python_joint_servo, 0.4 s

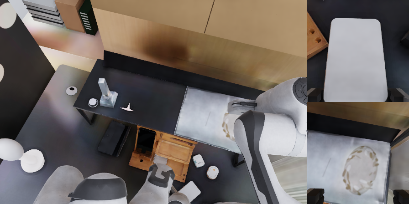R joints -1 -52 1 -152 0 114 45, 330 -313 433, 23 -1 -97, -2 -100 0, 78. L joints -109 26 26 -151 18 186 -11, 63 -123 35, 17 -17 -97, -75 -66 -2, 68. Camera 8 6 1133, 43 2 -90, 8 -100 1
right.servo_j([-0.020, -0.907, 0.011, -2.661, 0.003, 1.992, 0.791])
right.gripper.move(0.078)
left.servo_j([-1.902, 0.454, 0.459, -2.643, 0.323, 3.244, -0.192])
left.gripper.move(0.068)

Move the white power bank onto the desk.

left.servo_j([-1.905, 0.544, 0.461, -2.602, 0.311, 3.324, -0.201])
left.gripper.move(0.061)
